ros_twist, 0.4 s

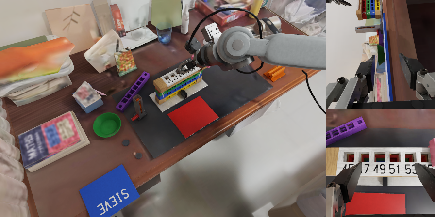R 706 -16 186, 56 9 -82, 14 -99 -1, 75. L 346 437 4, 84 -55 0, 0 0 -100, 34. Camera 231 308 814, 47 -22 -86, -44 -90 -1

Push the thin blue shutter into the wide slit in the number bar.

right_twist: {linear: {x: 0.000, y: 0.000, z: 0.000}, angular: {x: 0.00, y: 0.00, z: 0.00}}
right_gripper: {position: 0.075}
left_twist: {linear: {x: 0.001, y: 0.001, z: -0.001}, angular: {x: 0.00, y: -0.01, z: 0.00}}
left_gripper: {position: 0.032}
